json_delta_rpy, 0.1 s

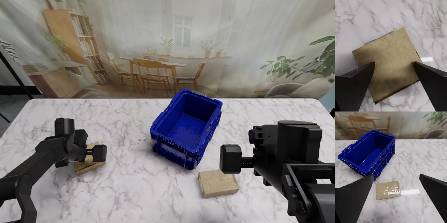R 354 -219 282, 76 1 -65, 1 -100 -1, 86. L 463 315 44, 44 1 -90, 5 -100 1, 70. Camera 87 -10 707, 69 1 -73, 2 -100 0

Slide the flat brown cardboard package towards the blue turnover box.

{"left": {"position": {"x": -4.5, "y": -4.5, "z": -0.6}, "rotation": {"roll": -0.1, "pitch": 0.3, "yaw": 0.7}}}
